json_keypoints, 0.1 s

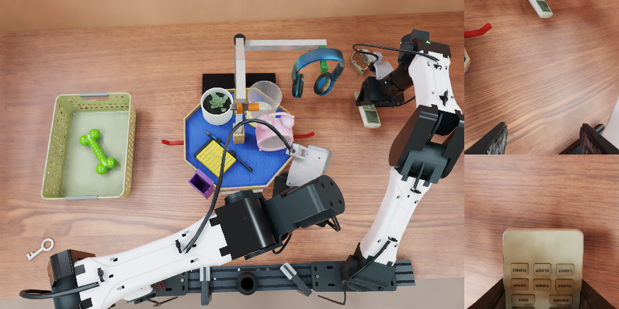R 462 -349 37, 5 25 -97, 0 -97 -25, 43. L 173 -128 268, 45 -56 -69, -41 -82 40, 50. Camera 33 31 895, 32 0 -95, -2 -100 -1
{"right": {"points": [456.2, -379.2, 153.5, 461.7, -318.8, 45.2, 461.5, -379.8, 29.5]}, "left": {"points": [119.0, -60.7, 351.6, 158.3, -157.2, 282.4, 187.4, -99.7, 254.4]}}

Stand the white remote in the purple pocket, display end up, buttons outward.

{"right": {"points": [458.8, -382.2, 172.9, 474.7, -344.1, 59.8, 464.8, -360.7, 54.6]}, "left": {"points": [120.4, -63.4, 339.1, 160.6, -157.2, 267.0, 189.0, -99.2, 241.0]}}
